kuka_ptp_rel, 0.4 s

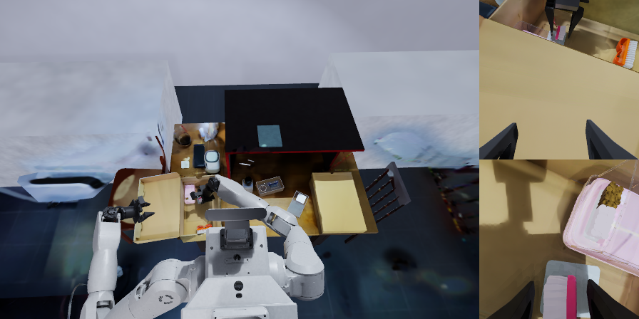R joints -38 -9 63 72 21 -19 65, 519 195 29, -9 48 -87, 91 39 12, 45. L joints -30 46 29 -108 13 16 74, 401 437 201, 36 -67 -65, -88 -47 -1, 57. Camera -112 10 1491, 53 -3 -85, -5 -100 1

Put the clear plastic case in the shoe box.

R: PTP_REL {A1 -0.71, A2 -1.84, A3 -2.08, A4 6.91, A5 -0.99, A6 -4.83, A7 2.80}
R: GRIP(46.1)
L: GRIP(58.1)
